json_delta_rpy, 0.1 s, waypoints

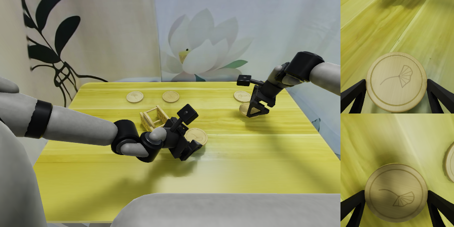R 530 -249 44, 11 24 -97, 90 -44 -1, 76. L 384 -7 52, 40 -73 -55, -87 -49 1, 74. Base. Camera 63 60 499, 69 1 -72, 1 -100 0

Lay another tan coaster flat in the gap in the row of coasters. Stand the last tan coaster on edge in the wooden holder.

{"right": {"position": {"x": 17.9, "y": 20.6, "z": 6.1}, "grip": 0.69}, "left": {"position": {"x": 4.4, "y": 5.9, "z": 18.1}, "rotation": {"roll": 4.1, "pitch": 2.3, "yaw": 0.3}, "grip": 0.66}, "base": {"forward": 0.0, "left": 0.0, "turn_left": -0.1}}
